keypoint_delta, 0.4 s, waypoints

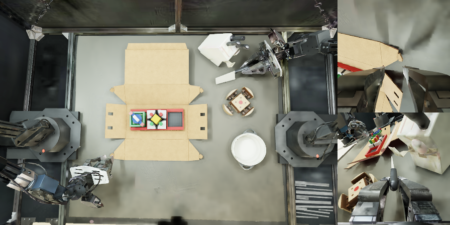R 259 808 245, -92 26 -28, -15 41 90, 13. L -247 807 -84, 32 87 36, -94 35 -1, 27. Camera 860, -3 99 10, 100 3 0

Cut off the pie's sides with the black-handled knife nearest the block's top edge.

R500500502507488467496515527 L501499500494503499502500500
